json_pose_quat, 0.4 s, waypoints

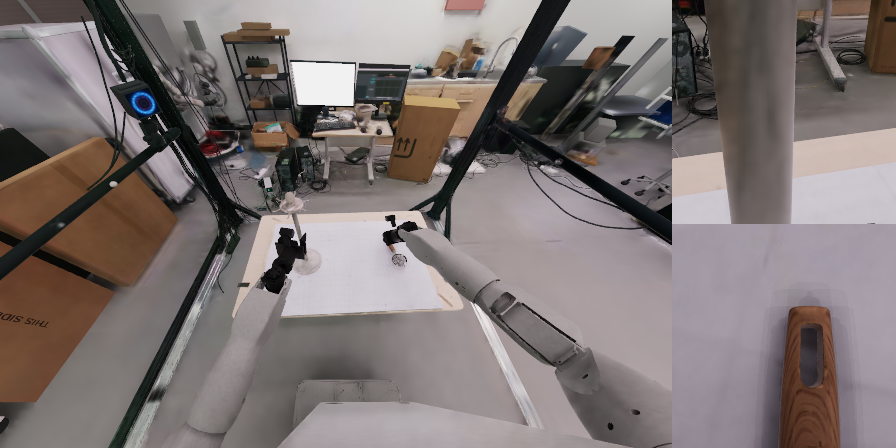R 733 -213 45, 46 15 -88, 28 -96 -2, 42. L 610 203 241, 97 -18 -17, -18 -98 0, 53. Base. Camera 161 57 826, 65 0 -76, 0 -100 0
{"right": {"position": [0.733, -0.213, 0.045], "rotation": [0.042, -0.959, -0.134, -0.246], "gripper": 0.042}, "left": {"position": [0.610, 0.203, 0.241], "rotation": [0.057, 0.762, -0.068, 0.642], "gripper": 0.053}, "base": [0.000, 0.000, 0.000]}

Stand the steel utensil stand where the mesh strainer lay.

{"right": {"position": [0.706, -0.224, 0.068], "rotation": [0.044, -0.962, -0.133, -0.236], "gripper": 0.044}, "left": {"position": [0.567, 0.210, 0.230], "rotation": [0.056, 0.769, -0.069, 0.633], "gripper": 0.054}}
